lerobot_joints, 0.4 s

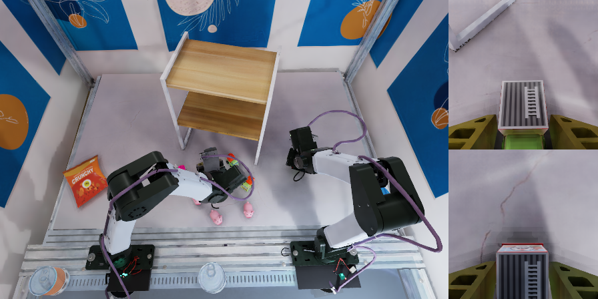R joints 11 89 37 -13 15 29, 316 -289 17, 45 -17 -87, -35 -94 0, 37. L joints -59 117 56 -3 -56 -60, 312 45 17, 83 21 -51, 24 -97 -1, 37. Camera -110 -11 850, 50 0 -87, -2 -100 -1
{"right_j1.pos": 11.4, "right_j2.pos": 88.7, "right_j3.pos": 36.9, "right_j4.pos": -12.8, "right_j5.pos": 15.5, "right_j6.pos": 29.3, "right_grip.pos": 40, "left_j1.pos": -59.5, "left_j2.pos": 117.3, "left_j3.pos": 56.1, "left_j4.pos": -2.8, "left_j5.pos": -56.1, "left_j6.pos": -59.9, "left_grip.pos": 40}

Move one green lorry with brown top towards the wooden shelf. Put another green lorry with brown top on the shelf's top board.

{"right_j1.pos": 11.4, "right_j2.pos": 88.7, "right_j3.pos": 36.9, "right_j4.pos": -12.8, "right_j5.pos": 15.5, "right_j6.pos": 29.3, "right_grip.pos": 23, "left_j1.pos": -59.5, "left_j2.pos": 117.3, "left_j3.pos": 56.1, "left_j4.pos": -2.8, "left_j5.pos": -56.1, "left_j6.pos": -59.9, "left_grip.pos": 24}
